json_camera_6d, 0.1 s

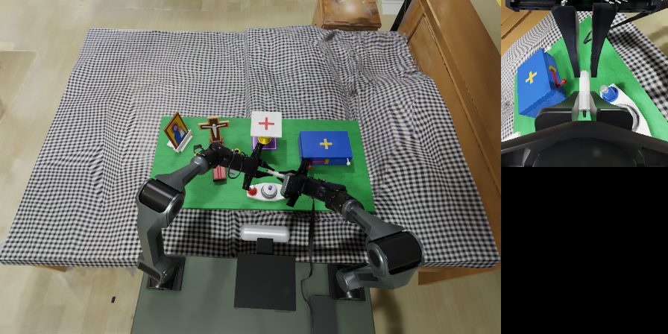R 105 29 1016, -61 -25 76, -31 95 6, 12. L 67 16 1023, 81 24 54, -32 95 6, 12. Camera 1347, 2 -47 -88
{"right": {"position": [0.105, 0.029, 1.016], "rotation": [0.731, 0.198, 0.653, -0.311, 0.948, 0.060], "gripper": 0.012}, "left": {"position": [0.067, 0.016, 1.023], "rotation": [0.495, 0.216, -0.842, -0.318, 0.947, 0.056], "gripper": 0.012}}

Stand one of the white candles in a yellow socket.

{"right": {"position": [0.104, 0.029, 1.016], "rotation": [0.731, 0.198, 0.653, -0.311, 0.948, 0.061], "gripper": 0.029}, "left": {"position": [0.066, 0.016, 1.022], "rotation": [0.495, 0.216, -0.842, -0.318, 0.947, 0.056], "gripper": 0.006}}
